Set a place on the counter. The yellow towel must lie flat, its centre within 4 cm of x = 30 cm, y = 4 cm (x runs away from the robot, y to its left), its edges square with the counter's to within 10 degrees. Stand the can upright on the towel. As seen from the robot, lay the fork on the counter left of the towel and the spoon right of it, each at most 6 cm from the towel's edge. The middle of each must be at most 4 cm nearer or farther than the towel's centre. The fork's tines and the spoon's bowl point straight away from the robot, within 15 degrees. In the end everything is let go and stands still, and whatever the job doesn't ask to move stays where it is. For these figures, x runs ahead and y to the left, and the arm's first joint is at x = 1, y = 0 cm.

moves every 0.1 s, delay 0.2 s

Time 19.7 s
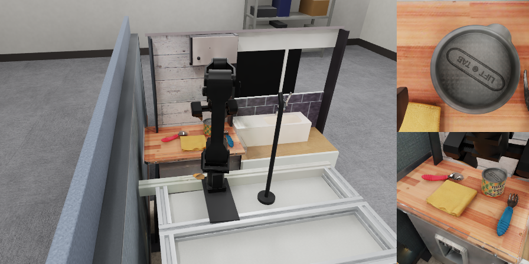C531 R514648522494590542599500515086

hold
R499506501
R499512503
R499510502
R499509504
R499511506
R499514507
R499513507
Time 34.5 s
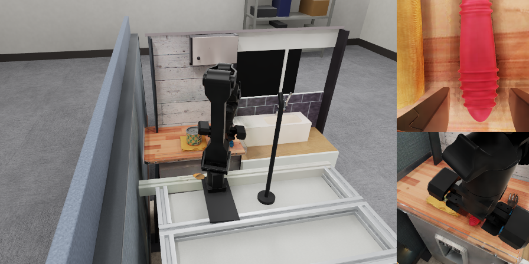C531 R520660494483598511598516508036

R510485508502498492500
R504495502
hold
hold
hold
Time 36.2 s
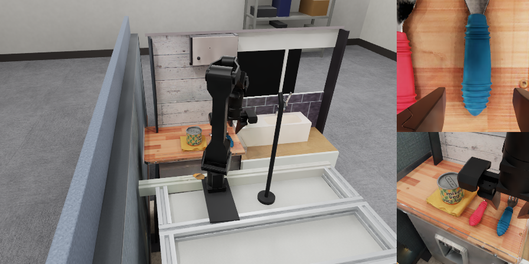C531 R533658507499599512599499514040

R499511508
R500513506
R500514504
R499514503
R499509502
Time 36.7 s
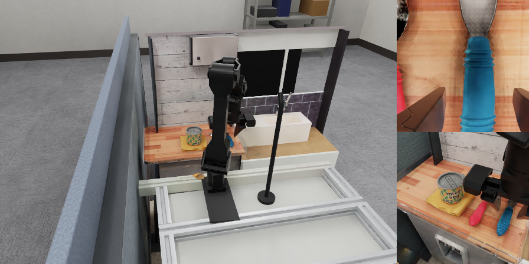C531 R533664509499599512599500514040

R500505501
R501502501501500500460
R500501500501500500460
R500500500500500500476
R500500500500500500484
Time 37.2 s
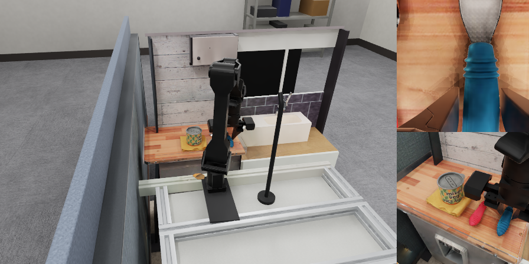C531 R533666510499599513599499514016

R501500501500500500485
R500500500500500500485
R500486500
R500474499
R485462496
R468458491
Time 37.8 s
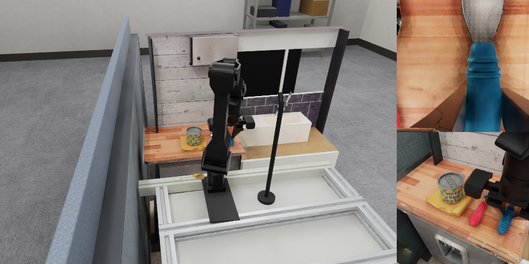C531 R533662510499599512599499514016

R460456490
R461456489500500501490
R477473494
R493490499
hold
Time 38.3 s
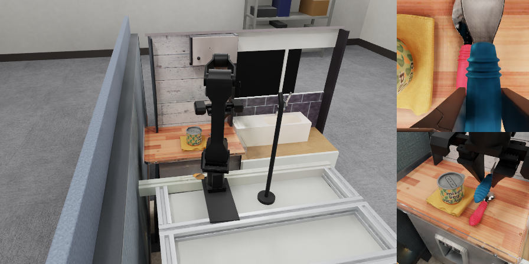C531 R517642506499599512599500514016

hold
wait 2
R497501500
R487502501
R473504501
R461506499499500500490
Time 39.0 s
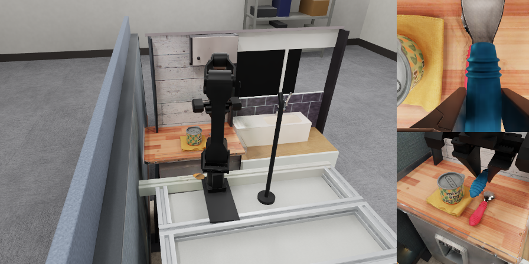C531 R514643506499599512599499515016

R453508496
R448508493
R447508488500500501490
R448508484
R452508482
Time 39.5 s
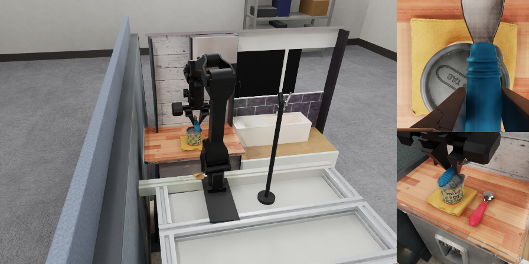C531 R493646503500599512599498515016

R460507482
R470505484
R482503489
R493501496
hold
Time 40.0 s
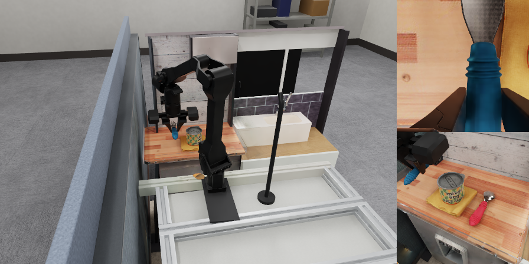C531 R475649495501599512599498515016

hold
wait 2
R500506500
R500513500
R500516500
R500515500
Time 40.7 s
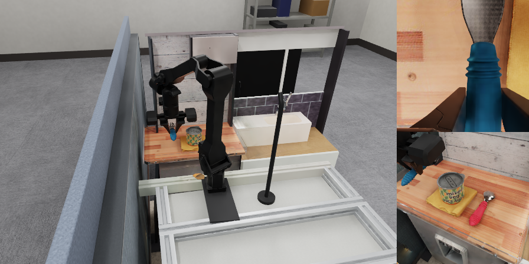C531 R475651495501599512599497515016

R500515500
R500514500
R500514500
R500515500
R500516500
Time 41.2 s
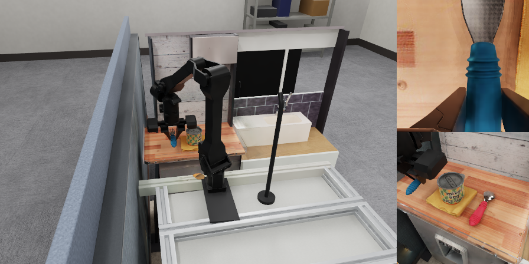C531 R475659495501599512599497515016

R500515500
R500515500
R500514500
R500508500500500501520
R500502500500500501520
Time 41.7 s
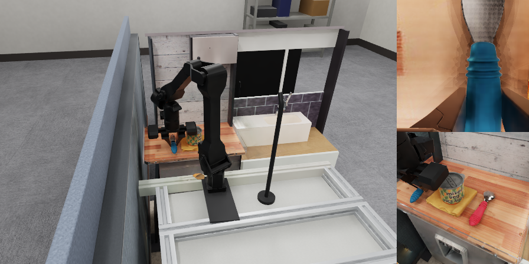C531 R475666495501599512599497515016

R500500500500499500518
hold
hold
hold
hold
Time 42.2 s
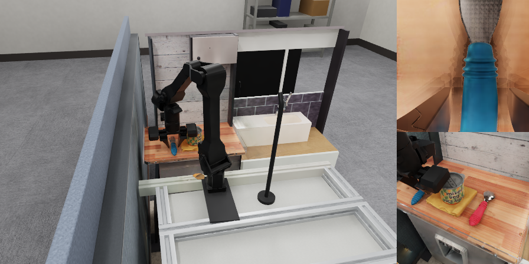C531 R475666495501599512599498515034

hold
R500488498
R501477495
R513462498503500501500
R526455500505500500500
R531450503506501501500
R531450502506500500500
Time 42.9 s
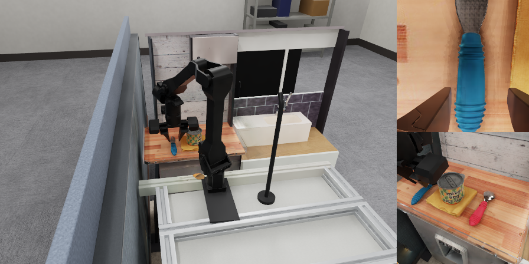C531 R480653494499599515599498515034

R531450502507500501540
R531450503507500500540
R530450503506500501537
R530450502506500501516
R518471501504500501505
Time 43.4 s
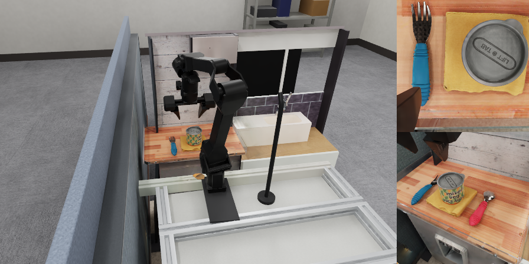C531 R494627497498597526599498515081

R506490501
hold
hold
hold
hold
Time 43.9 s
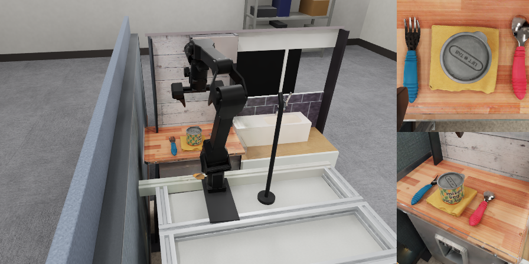C531 R499620497497596529599499515086

hold
hold
hold
hold
hold
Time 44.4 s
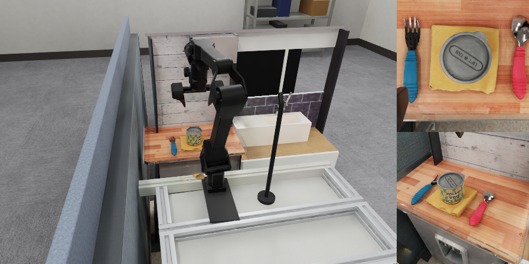C531 R499620497497596529599499515086

hold
hold
hold
hold
hold
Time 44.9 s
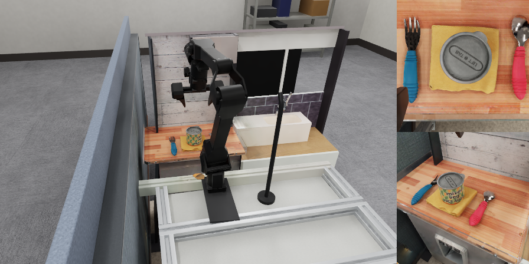C531 R499620497497596529599499515086

done
